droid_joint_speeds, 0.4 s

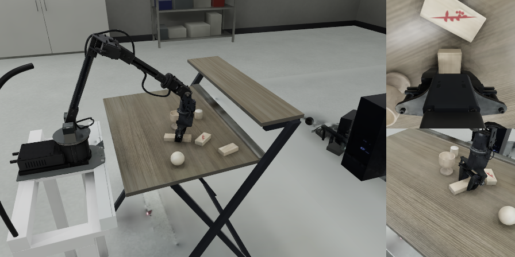R joints -1 25 12 2 60 20, 327 4 15, -15 5 -99, -37 -93 1, 35. Camera 97 -849 554, 27 82 -50, 95 -31 0

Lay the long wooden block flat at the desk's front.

[-0.01, -0.13, 0.03, 0.00, 0.11, 0.02, 0.65]
